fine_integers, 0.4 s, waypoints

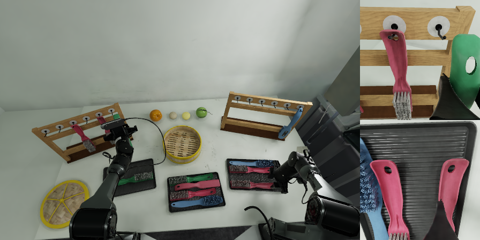R 198 -357 73, -1 10 -99, -99 12 2, 41. L 448 344 256, 90 31 -31, 33 -95 0, 28. Camera -71 74 926, 62 -2 -79, -6 -100 -2
19817,-35749,7264,-20390,23098,1262,4117,44788,34429,25568,-23675,-3953,-17082,2807

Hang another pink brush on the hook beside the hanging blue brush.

19890,-36136,7053,-20553,23150,1071,4190,44917,34394,25935,-23653,-3883,-17161,1164
